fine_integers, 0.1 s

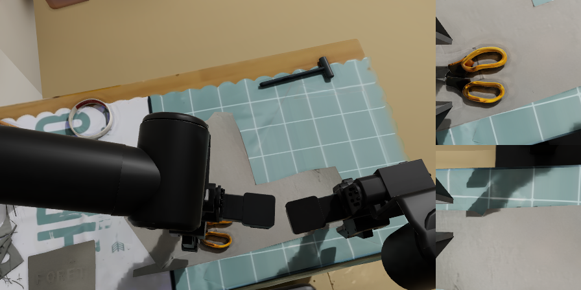R 241 -203 49, 0 0 -100, 100 4 0, 33. L 284 59 40, 0 -1 -100, -96 27 0, 66. Camera 160 39 756, 34 -7 -94, -19 -98 0
24104,-20298,4925,21708,22707,5,3336,28397,5855,3982,18920,-25004,91,6605

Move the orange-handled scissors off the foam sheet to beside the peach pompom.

24097,-20309,4937,21700,22698,5,3360,28090,5946,2771,19165,-24887,-25,6580
